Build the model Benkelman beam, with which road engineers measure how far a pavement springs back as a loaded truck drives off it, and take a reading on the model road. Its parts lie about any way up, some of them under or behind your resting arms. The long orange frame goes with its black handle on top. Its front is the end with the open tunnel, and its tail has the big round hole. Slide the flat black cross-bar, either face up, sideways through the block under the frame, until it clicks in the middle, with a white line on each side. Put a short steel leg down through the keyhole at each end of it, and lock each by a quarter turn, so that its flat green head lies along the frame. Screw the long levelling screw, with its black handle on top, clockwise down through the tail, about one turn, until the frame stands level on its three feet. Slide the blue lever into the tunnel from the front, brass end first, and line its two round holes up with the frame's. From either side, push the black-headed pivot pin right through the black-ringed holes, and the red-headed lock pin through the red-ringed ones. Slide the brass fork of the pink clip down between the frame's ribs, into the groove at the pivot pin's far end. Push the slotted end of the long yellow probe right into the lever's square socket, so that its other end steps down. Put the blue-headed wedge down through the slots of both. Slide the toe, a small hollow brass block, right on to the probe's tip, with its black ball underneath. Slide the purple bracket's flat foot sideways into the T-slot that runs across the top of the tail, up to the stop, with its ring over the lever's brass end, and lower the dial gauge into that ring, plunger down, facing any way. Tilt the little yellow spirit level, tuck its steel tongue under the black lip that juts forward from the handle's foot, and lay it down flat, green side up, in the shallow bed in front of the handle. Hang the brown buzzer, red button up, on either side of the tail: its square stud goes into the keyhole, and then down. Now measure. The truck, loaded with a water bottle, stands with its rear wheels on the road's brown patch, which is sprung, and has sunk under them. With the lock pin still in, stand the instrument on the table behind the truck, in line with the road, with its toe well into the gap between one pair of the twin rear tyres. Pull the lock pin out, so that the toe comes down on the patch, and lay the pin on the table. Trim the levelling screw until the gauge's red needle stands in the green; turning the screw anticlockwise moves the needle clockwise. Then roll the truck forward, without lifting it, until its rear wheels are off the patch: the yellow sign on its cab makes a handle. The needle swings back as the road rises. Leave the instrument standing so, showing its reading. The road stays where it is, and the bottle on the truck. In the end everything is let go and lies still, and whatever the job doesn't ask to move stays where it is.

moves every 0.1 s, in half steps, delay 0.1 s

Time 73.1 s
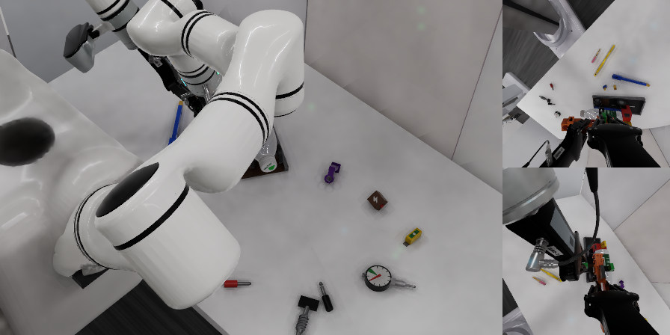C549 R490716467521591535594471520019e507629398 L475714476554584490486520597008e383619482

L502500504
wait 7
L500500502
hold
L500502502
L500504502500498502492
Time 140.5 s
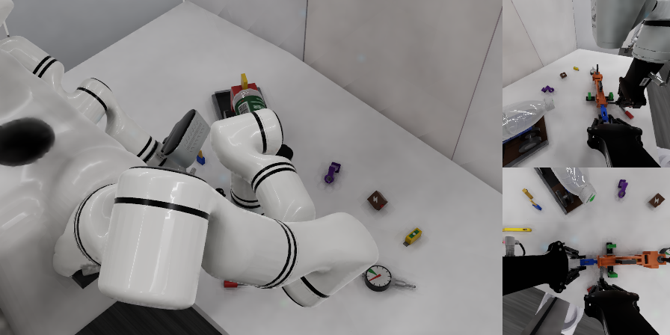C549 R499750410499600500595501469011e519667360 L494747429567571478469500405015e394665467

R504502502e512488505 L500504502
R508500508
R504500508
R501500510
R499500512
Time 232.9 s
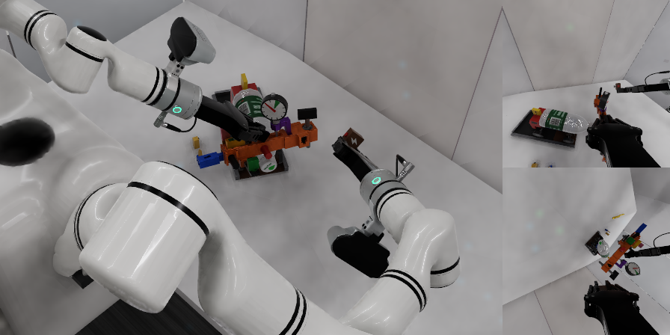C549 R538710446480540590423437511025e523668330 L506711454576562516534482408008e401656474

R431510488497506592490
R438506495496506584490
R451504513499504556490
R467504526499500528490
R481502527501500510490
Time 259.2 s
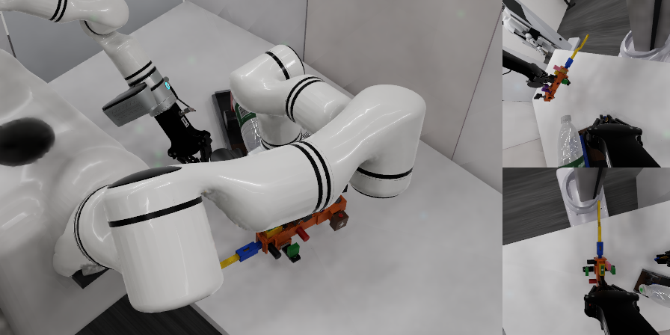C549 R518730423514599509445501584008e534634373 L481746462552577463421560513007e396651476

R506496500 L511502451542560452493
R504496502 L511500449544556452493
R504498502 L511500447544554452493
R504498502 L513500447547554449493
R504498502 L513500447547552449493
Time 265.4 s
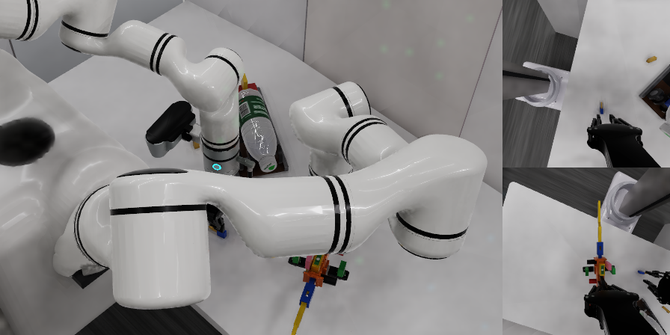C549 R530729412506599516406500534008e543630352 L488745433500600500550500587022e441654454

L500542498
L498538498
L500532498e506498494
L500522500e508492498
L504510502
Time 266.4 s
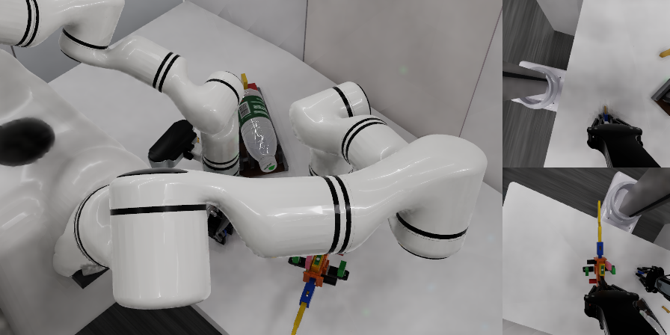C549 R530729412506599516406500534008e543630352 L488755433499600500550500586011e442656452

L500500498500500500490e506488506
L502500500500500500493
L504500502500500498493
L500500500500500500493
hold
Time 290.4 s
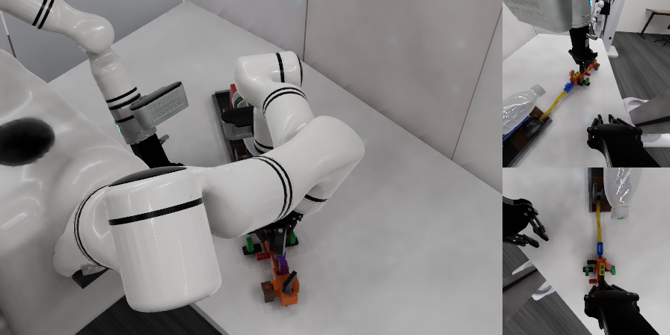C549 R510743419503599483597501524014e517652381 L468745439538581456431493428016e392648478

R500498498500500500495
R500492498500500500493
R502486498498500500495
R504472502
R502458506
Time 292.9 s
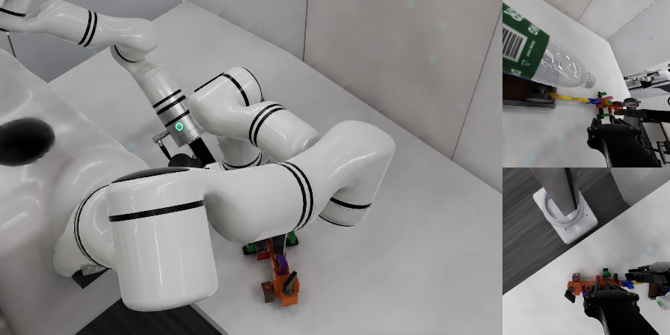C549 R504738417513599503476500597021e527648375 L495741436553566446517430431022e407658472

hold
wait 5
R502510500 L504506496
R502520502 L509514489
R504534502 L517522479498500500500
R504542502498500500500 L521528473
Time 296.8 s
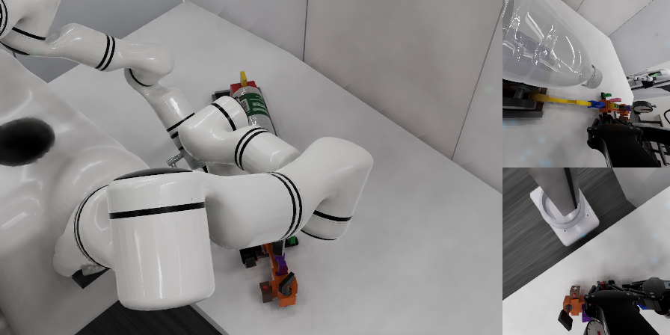C549 R499750416513599502476501597011e522655375 L501749430553565446517429432011e415663465

R476514491497500512490
R476522491495500518490
R484522493495502516490
R490520497497502514490e504498496
R494514496498500508490e504496500
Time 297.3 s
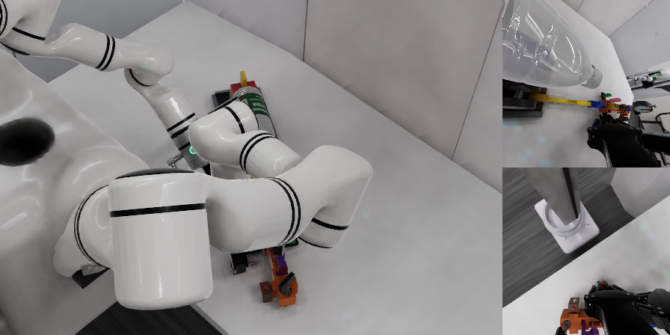C549 R494754415501600499475501597011e521657373 L501749430553565446517429432011e415663465

R500508498
hold
hold
R496500498
R496500498
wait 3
R498500500500500500514 L500500500500500500514
L498500500
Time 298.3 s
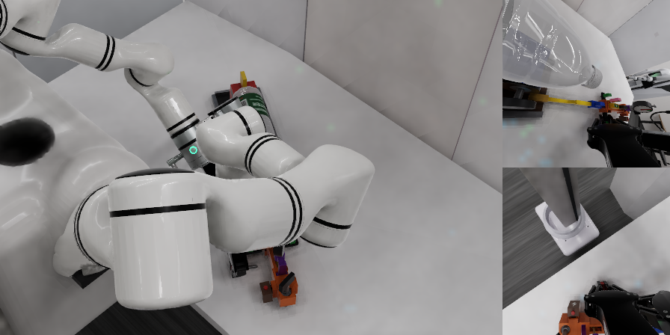C549 R494756414499600499475501597012e522656373 L501749430553565446517429432012e415663465

R500498500500500500505 L498498500500500500505
R502500496
R502494496 L496496504
R502486500 L492492506
R504470504 L483480515
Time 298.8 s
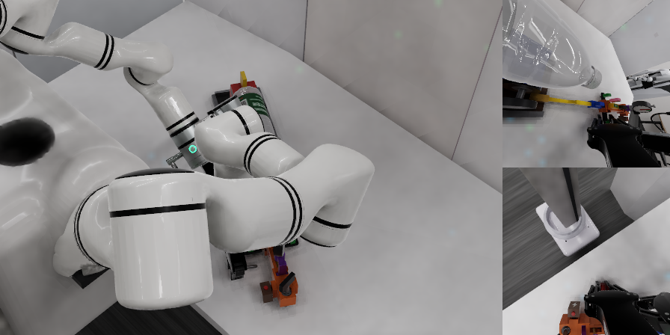C549 R493755414499600499475501597018e522656373 L500748431553565446517429432018e414663466

R506456506 L475474523
R506462506 L479478527
R506472504 L483484519
R506484504 L490492507
R504494504 L496498502
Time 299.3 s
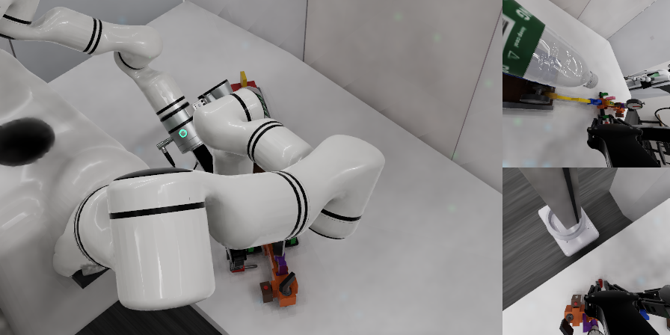C549 R493748414499600499475501597018e524653374 L496744435553565446517429432018e409660470

R504498504
R504498504
R504498504
R504498504
R504498504
R504498502
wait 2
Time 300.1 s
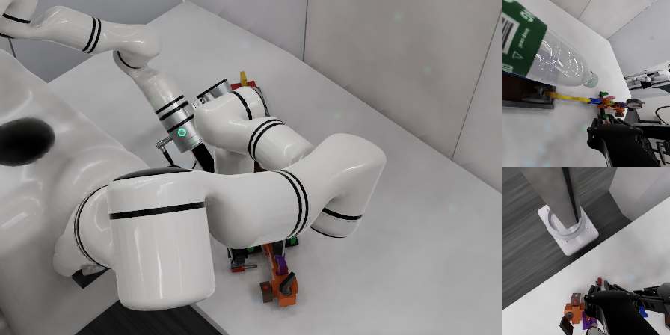C549 R493747414499600499475501597018e525652374 L496743435553565446517429432018e409659470

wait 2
R500492500
R500484500
R500466498500498500500
R500450494498494500500
R505448472500466500500
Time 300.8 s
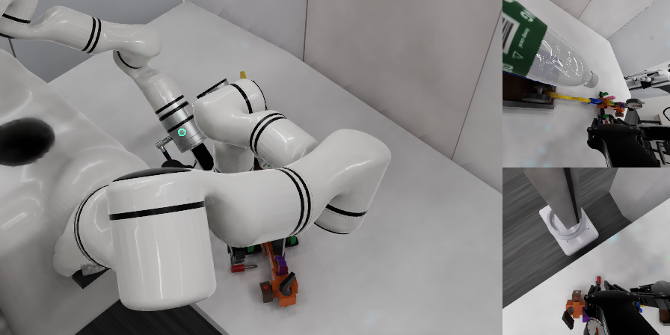C549 R493742414499600499474501596018e527650373 L496743435553565446517429432018e409659470

R509454449500440500500
R527460439500426500500
R539462446500418500500
R552462457500418498500e540464452
R556462467502418500500e535464450
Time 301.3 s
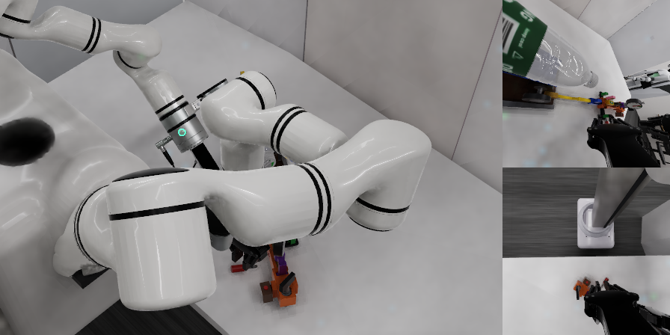C549 R498730403500600499421500561018e535640367 L496743435553565446517429432018e409659470

R569466476500422500500
R578468490500426500500
R558494501502452500500
R536522500500476500500
R512532497500490500500 L495492486498502498500
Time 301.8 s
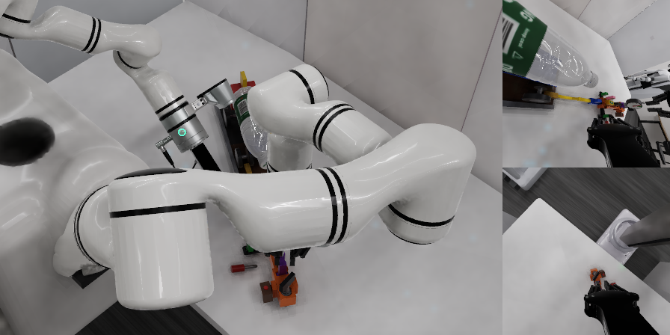C549 R514725399500600500400500502018e542632357 L496743435553565446517429432018e409659470

R500528500 L490482470496504498500
R492516500 L483470441494510496500
R494506500 L476460421494514492500
R496502500e498512498 L471468407492516492500
R496502500e498512498 L471480405492514492500
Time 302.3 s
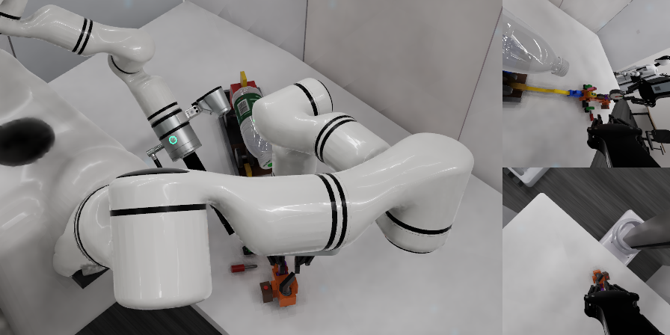C549 R515729399501600500400501500018e542634356 L492736420550560438508425435018e405659471

R494504498 L473492401490514493500
R496502500 L471500395487516491500
L473516395487516491500
L472526393488516493500
L480526421492510494500
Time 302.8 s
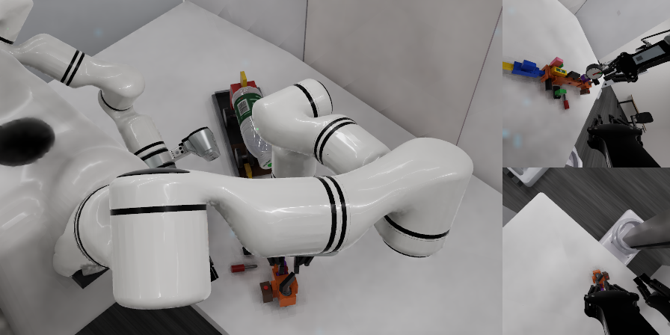C549 R515729399501600500400501500018e541635356 L485736395545550426493419441018e403666465

L487518447494506496500e498534460
L497510478
L499504490
hold
hold
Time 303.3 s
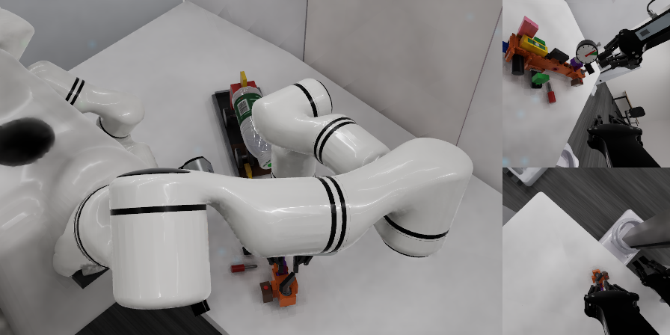C549 R515729399501600500400501500018e541636356 L482739386543546422489417445018e403672458

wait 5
R500504500500504500500
R500508498500508500500
R500518498500516500500
R500528500502522500500
R498534502502516500500
R498534500500510502500
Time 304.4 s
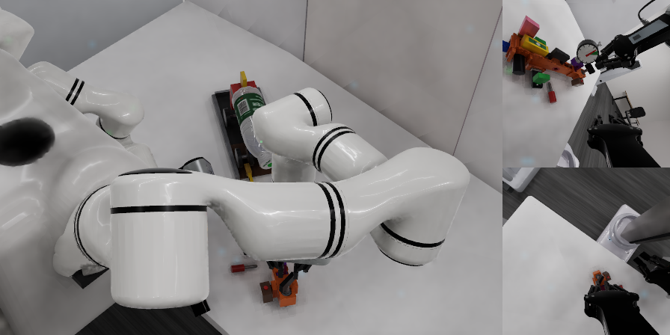C549 R515733399501600500401501511018e541638355 L482740386543546422489418445018e403672458

R498530502
R498526500
R498518502
R498510502
R500506502502500500495
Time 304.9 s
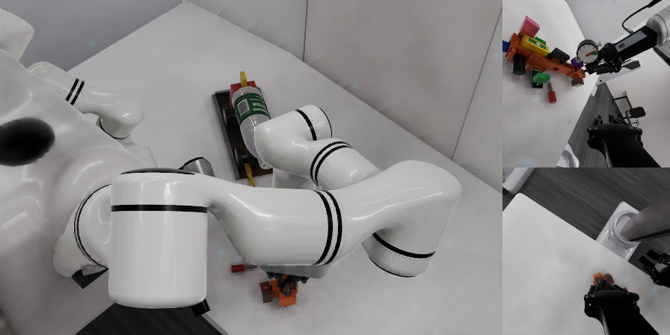C549 R515740399500600500401500515018e539642355 L482740386543546422489418445018e403672458

R500504500502500500495
R500504500500500500492
R500502502500500498494
R500502502500500500488
R500500502500500500491
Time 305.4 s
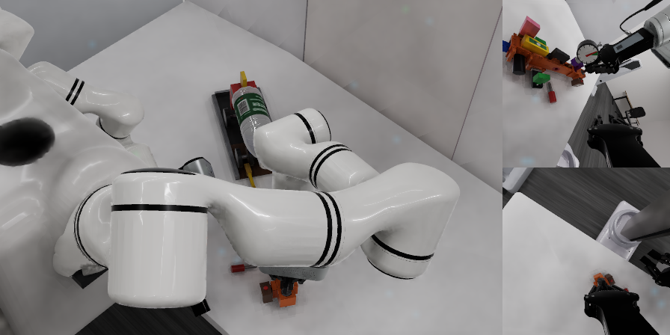C549 R515741399500600500401500516008e539643355 L482740386543546422489418445018e403672458

R500500502500500500493
R500500502502500500493
R500500502502500500493
hold
hold
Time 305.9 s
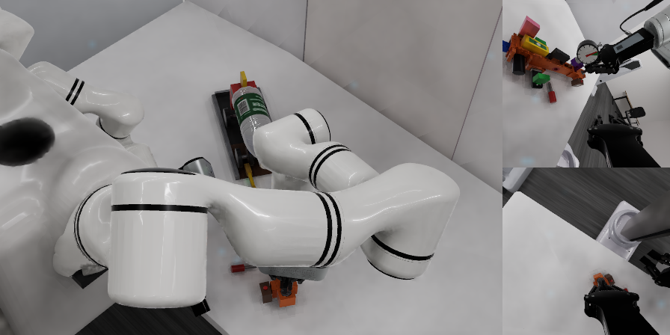C549 R514741399500600501401500515007e539643355 L482740386543546422489418445018e403672458

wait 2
R500500500500492500493
R500500500500484500493
R500500500500468500493
R498500500500454500493
R498500500500448500493
R500500500500448500493
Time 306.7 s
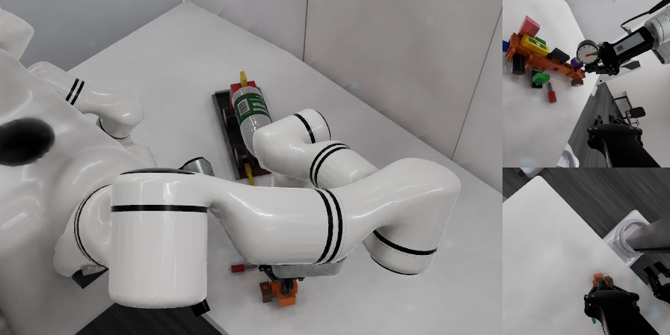C549 R514741399500600501401500488007e540641355 L482740386543546422489418445018e403672458

R500500500500450500493
R498500500500450500493
R500500500500464500493
R500500500500478500493e498506500
R500500500500490500493e498508498
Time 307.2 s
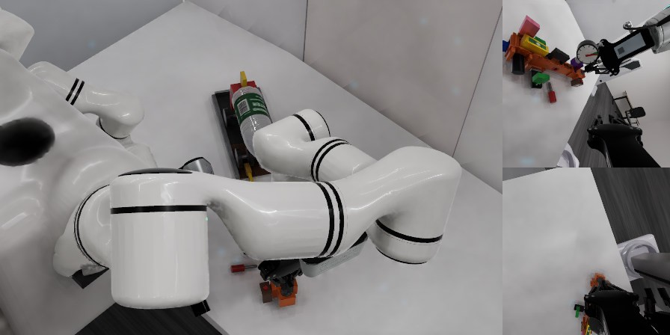C549 R514741399499600501414500449007e540639356 L482740386543546422489418445018e403672458

hold
hold
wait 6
R500500498498506500493
R500500498498510500493
R500500500500520500493
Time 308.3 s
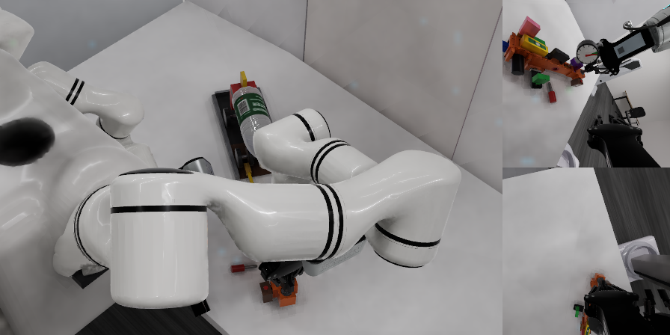C549 R514741399499600501414500449007e540640356 L482740386543546422489418445018e403672458

R500500500500528500493
R500500500500522500493
R500500500500516500493
R500500500500508500493
hold
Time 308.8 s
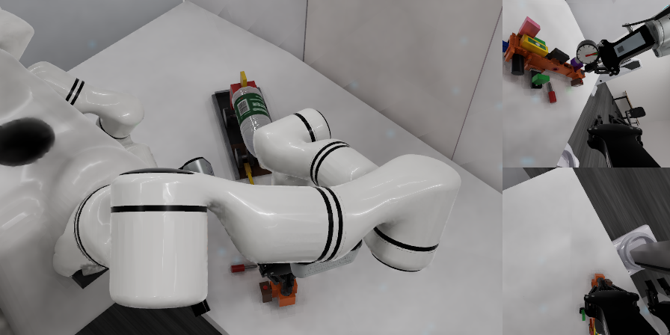C549 R514741399499600501406499466007e540641356 L482740386543546422489418445018e403672458

hold
hold
R500500500500500500514
hold
R500498500
R500498500500500500494
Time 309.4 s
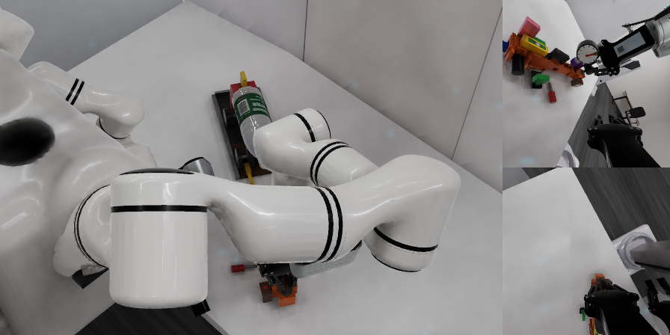C549 R514741399499600501406499466019e540641356 L482740386543546422489418445018e403672458

R500492500500500500492
R500486498500500500495
R504470500
R504458500
R506462502
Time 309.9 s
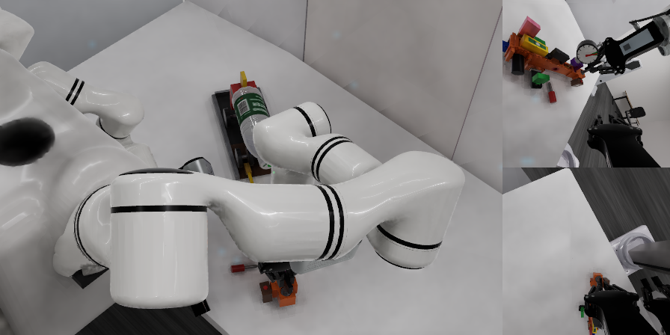C549 R514737399499600501406499466013e540639356 L482740386543546422489418445018e403672458

R506474500
R504486500
R502494500
hold
hold
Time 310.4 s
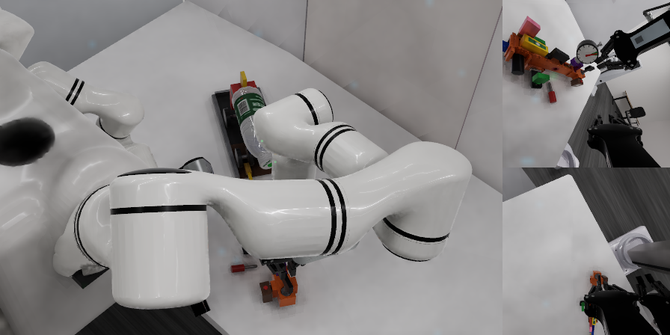C549 R514732399499600501406499466013e541636356 L482740386543546422489418445018e402672459

R502490500 L496496508
R502484500 L493490514
R500468502502504498500 L486482535504502496500
R498456502502508496500 L481476551507504490500
R493460512507528488500 L486478573527510471500
R485470523513550479500 L490480583544516456500
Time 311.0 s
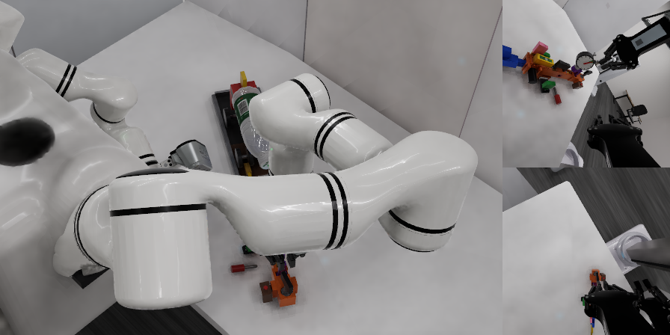C549 R514725399502600502404502474013e541633357 L480736394544547424481422440018e398669462

R478482539521560475500 L497484594555518445500
R479490549525568471500 L499488600559522439500
R483494559531570472500e434558586 L499488598561524443505
R487494567535568474500e424562578 L497486594561522447505
R496494574541568478500 L499484594565526447506e445492487
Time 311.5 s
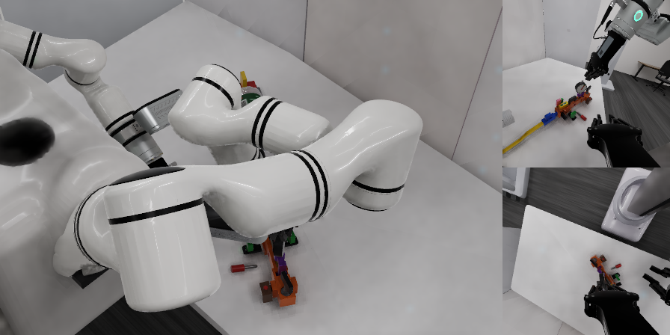C549 R512721410531594513412523541013e531639374 L480731417558556440439481423021e384663466

R500492580545566480500 L499486596568526452500e451496481
R512494585547562482500 L499484590570526456500
R521498589547556484500 L497486590572526458500
R525512567531538488500 L499486592574528462500
R524528547518520493500e477502515 L499484594574528466500
